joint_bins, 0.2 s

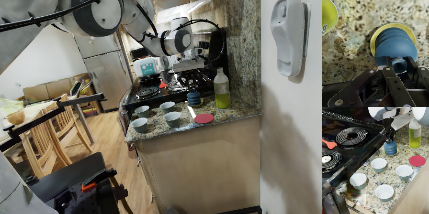R joints 12 58 17 -66 -15 129 -22, 727 313 93, 7 9 -99, -76 65 1, 27. Camera 229 -386 393, 36 85 -38, 85 -47 -23

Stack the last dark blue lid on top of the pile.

127 126 128 125 128 129 128 146
